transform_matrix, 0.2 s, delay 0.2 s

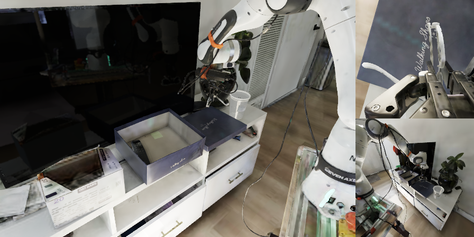R 536 -341 383, 1 -1 -100, 100 6 1, 16. Camera 164 679 918, 41 -75 -53, -86 -50 5
matrix: -0.057 0.998 0.006 0.536 0.998 0.058 -0.008 -0.341 -0.009 0.006 -1.000 0.383; gripper: 0.016

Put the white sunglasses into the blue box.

matrix: 0.039 0.999 0.025 0.545 0.999 -0.039 -0.009 -0.277 -0.008 0.025 -1.000 0.391; gripper: 0.000
